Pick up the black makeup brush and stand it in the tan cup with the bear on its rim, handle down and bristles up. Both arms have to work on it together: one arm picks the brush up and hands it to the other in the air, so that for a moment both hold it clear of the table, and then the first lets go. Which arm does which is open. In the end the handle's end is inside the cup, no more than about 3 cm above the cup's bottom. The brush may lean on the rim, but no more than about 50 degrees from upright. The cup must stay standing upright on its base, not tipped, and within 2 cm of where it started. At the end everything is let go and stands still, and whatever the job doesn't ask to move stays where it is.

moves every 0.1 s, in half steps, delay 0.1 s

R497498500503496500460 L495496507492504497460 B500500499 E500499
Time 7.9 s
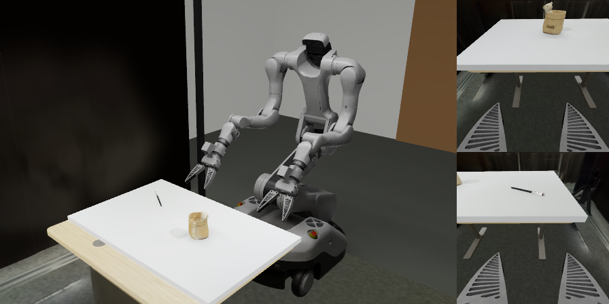C520 R457721727450564441425502566119e563663829 L541724649449565443426501568118e649663752 E500533

R493492501504494499460 L492488512485508495460
R489484502507490499460 L491480519475514490460
R484478501507488499461 L488474522468516486465
R482476501509486498469 L486474526465518486473
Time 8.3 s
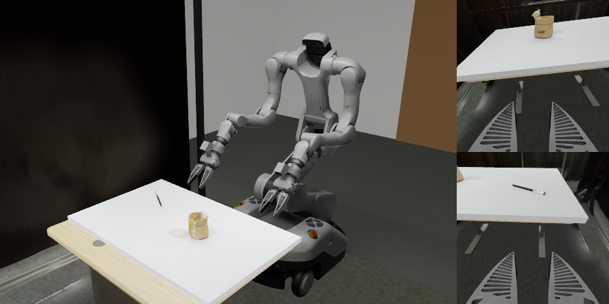C520 R456720728454567441421500561044e558663829 L538720653447559439433516573047e652664754 E500533

R482474501509486498492 L488474525464518487493
R480474502510486499500 L490474525464518487500
R481478503510486499500 L487474528465518486500
R480478505510486499500 L486472526465518486500
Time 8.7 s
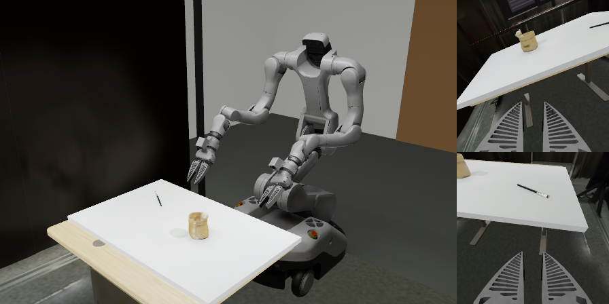C520 R453715728462572442415497552035e546660830 L534714660443547432447543573038e659663754 E500533

R480478505510486499500 L486472526465518489500
R480478505510486499500 L486472526465518489500
R479476506509486498500 L485474528465518486500
R479476506509486498500 L485474528465518486500
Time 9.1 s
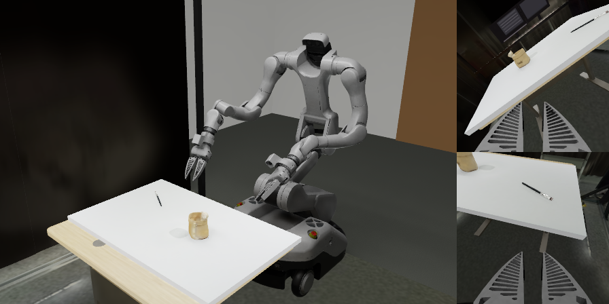C520 R451712729469576443410496544035e536657831 L530708665439536430459561567038e663662752 E500533

R476476506510488499500 L485474528465520486500
R476476506510488499500 L485476528465520486500
R476476506510486499500 L485474525465518486500
R476474506510486499500 L483472526464518487500
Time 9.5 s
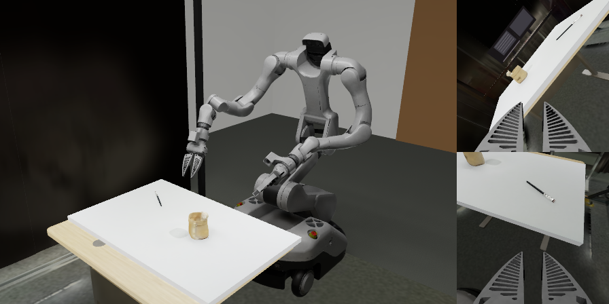C520 R448708730476581446406495533035e524650831 L527702672432524431476581553038e666660747 E500533

R474472507507488499500 L481468523465518489500
R474472505507488499500 L480470526467518487500
R476474503510486499500 L479468525464520487500
R474470502508486500500 L479468525464520487500
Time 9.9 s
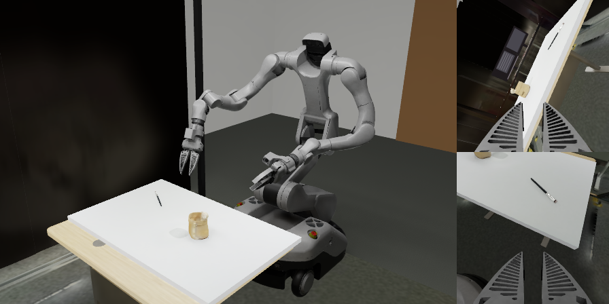C520 R445705731483585450403495523035e515643830 L522697678424515436489593534038e667658742 E500533

R470466503506488500500 L481468523464518487500
R474468502507488499500 L480468526464518487500
R476470503509488498500 L482470525464518487500
R472466502507488499500 L481472523465518486500
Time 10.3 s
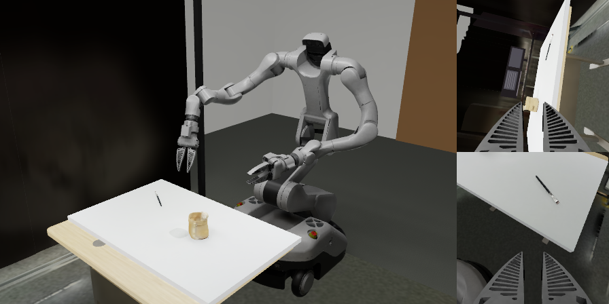C520 R443702732489588453401496515035e509636829 L519691684418508443499599514038e668655737 E500533

R469466501507488502500 L479472525465518486500
R470466503507486502500 L479468525465520489500
R472466502508486500500 L479466527465520489500
R470466503508488500500 L479468527464520487500
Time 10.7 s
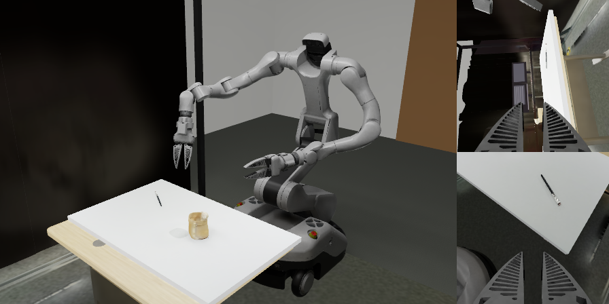C520 R439698733495591458400496505035e504628825 L515686689412503453509599489038e669651731 E500533

R473466497506488500500 L479470527468518489500
R482476495503492500500 L487478515479512492500
R486480497503492500500 L488480514483510494500
R490486498504492502500e488468487 L488482516482510495500
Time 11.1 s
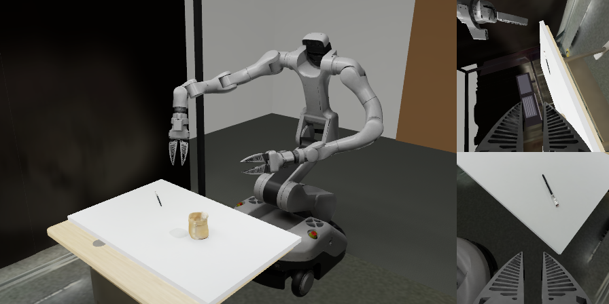C520 R436695734498592462400497498035e501621820 L513682693408502461514595472038e669647726 E500533

R487484498504494502500e489468488 L488482516482510495500
R482478498501496501500 L490486512485508495500
R490482495 L491488508490506495500
R496490496501496499500 L493490510492504497500
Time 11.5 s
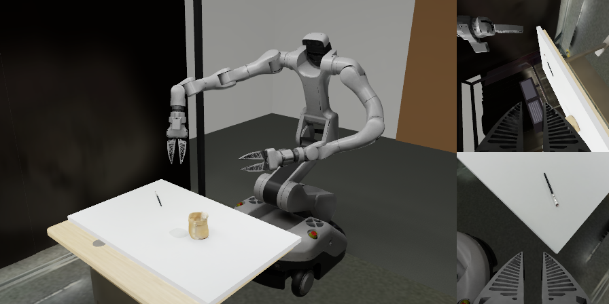C520 R434693734499593464400497495035e500616818 L511680696406501465515591462038e669645724 E500533

R497494500 L491490511490506498500
R494490497501496501500 L493490510492506497500
R494490500503494500500 L494488508490506495500
R494492500e495478491 L494490508492504497500
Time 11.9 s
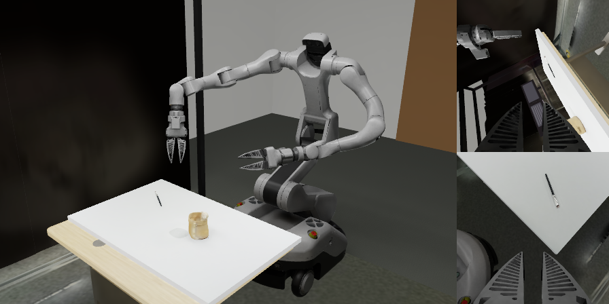C520 R434692734501594465400498492035e500614816 L510679697405502468516589456038e669644723 E500533

R494492497e494484500 L495494507
R490486495 L496498504
R494494497 L497498503
R496496498 L497496503
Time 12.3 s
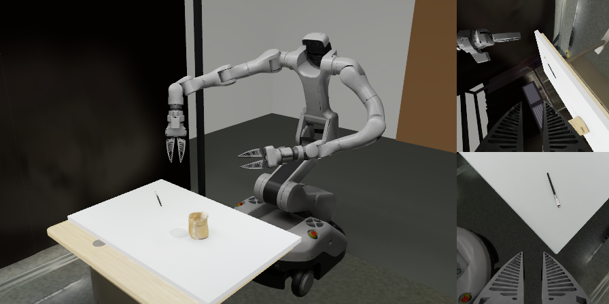C520 R434692734501594466400498492035e500612815 L510678698405502469516588455038e669643722 E500533

R497496497
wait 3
B505499500
B510498501
B515497502
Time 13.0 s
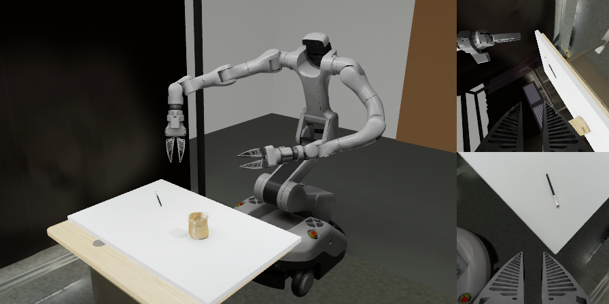C520 R434691734501594466400498492035e499612814 L509678698405502469516588454038e669643721 E500533

B519497503
B520496503
B521496503
B521495503
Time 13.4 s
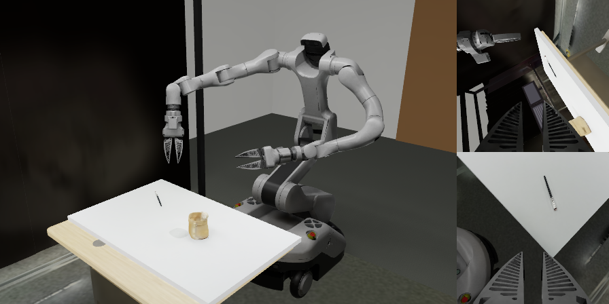C520 R431691730501594466400498491035e496612811 L506678695405502469516588455038e666643719 E500533

B521495503
B521495503
B521495503
B521495504
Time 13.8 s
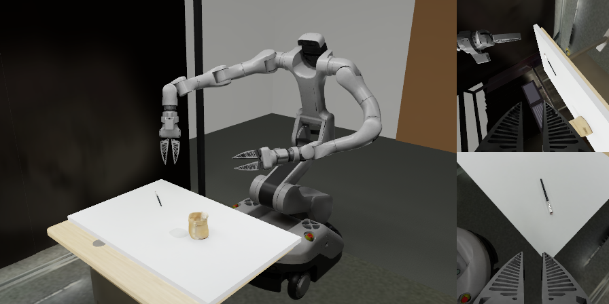C520 R427691726501594466400498491035e492612808 L503678691405502468517588455038e663643717 E500533

B521495504
B521495503
B522495503
B522495503
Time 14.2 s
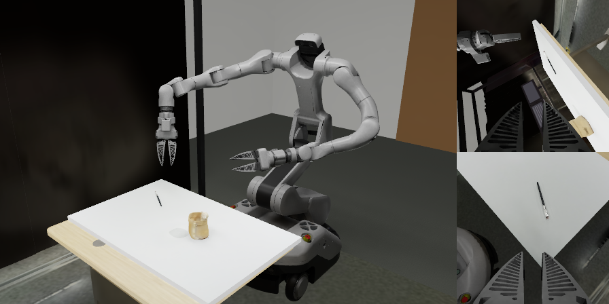C520 R424691722502594466401498490035e488612804 L500678688406502467517588455038e659643714 E500533

B522495503
B521495503
B521495503
B521496504
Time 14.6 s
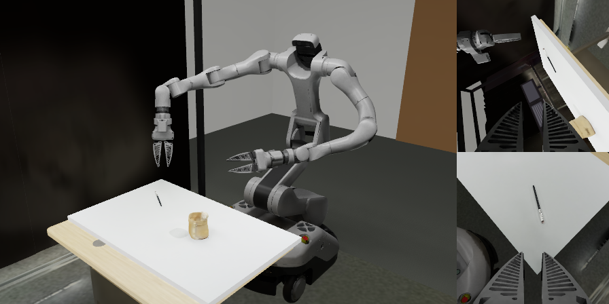C520 R420691718502594466401498489035e484612800 L496678684406502467517588455038e655643712 E500533

B521496504
B521496503
B521495503
B521495503
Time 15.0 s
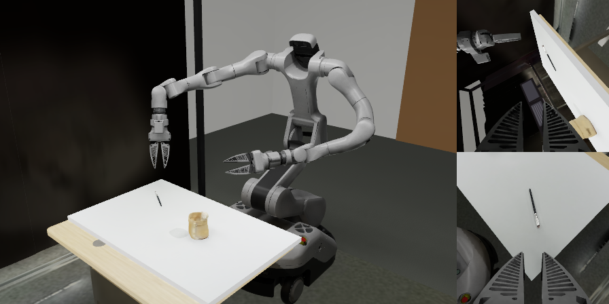C520 R416691713502594466401498489035e480612796 L493678680406502466518588455038e652643709 E500533

B521495503
B522495504
B522495503
B522495503
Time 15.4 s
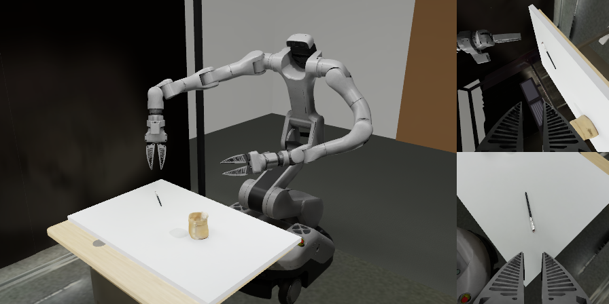C520 R413691709502594466401498488035e476612792 L490678676406502465518588455038e648643706 E500533

B522495503
B521495504
B521495504
B521495503
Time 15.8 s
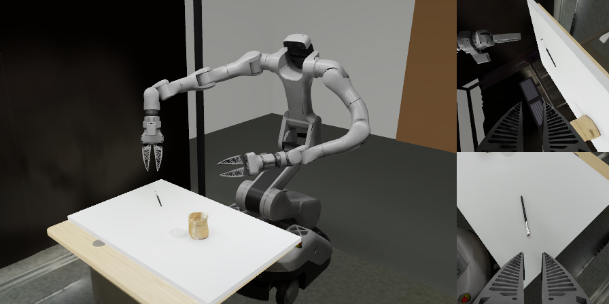C520 R410691705503594466401498487035e472612789 L487678673406502465518588455038e645643704 E500533

B521495503
B521495503
B521495503
B521495503
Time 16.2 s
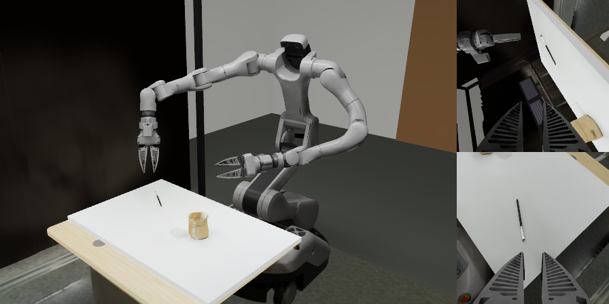C520 R406691700503594466401498487035e468612785 L483678669407502464519588455038e641643701 E500533

B521495504
B521495504
B521495503
B521495503
